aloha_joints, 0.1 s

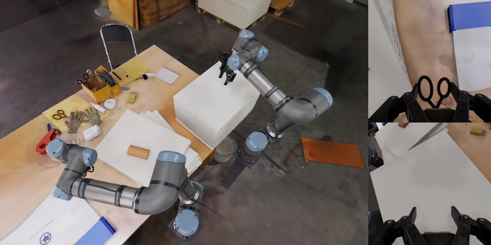R joints -101 -80 -94 -98 113 -73, 394 -426 386, 5 39 -92, 87 -46 -15, 76. L joints -58 -104 -82 -84 90 216, 570 523 271, -1 0 -100, 6 100 0, 71. Camera -55 401 1351, 36 -38 -85, -72 -69 0
[-1.007, -1.818, -1.436, -1.465, 1.571, 3.763, 0.82, -1.767, -1.392, -1.636, -1.714, 1.977, -1.269, 0.87]

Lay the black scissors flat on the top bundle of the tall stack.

[-1.133, -1.695, -1.511, -1.514, 1.569, 3.638, 0.36, -1.767, -1.392, -1.636, -1.714, 1.977, -1.269, 0.86]
